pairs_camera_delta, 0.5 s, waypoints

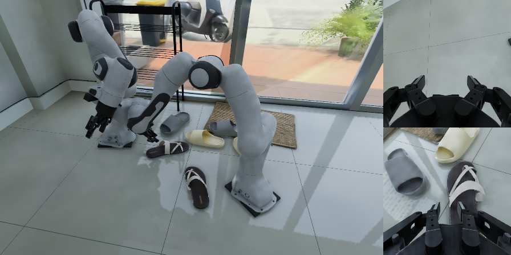R -212 58 1269, 47 45 76, 35 69 -63, 36. L -407 25 924, -48 82 31, 18 -25 95, 85. Camera 894, 0 -81 -59

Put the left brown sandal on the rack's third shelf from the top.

R: position x=+30 y=+36 z=+50 rotation rx=-0.1 ry=-0.9 rz=-1.2 grip=+1 | L: position x=+0 y=+0 z=+0 rotation rx=+0.0 ry=+0.1 rz=+0.0
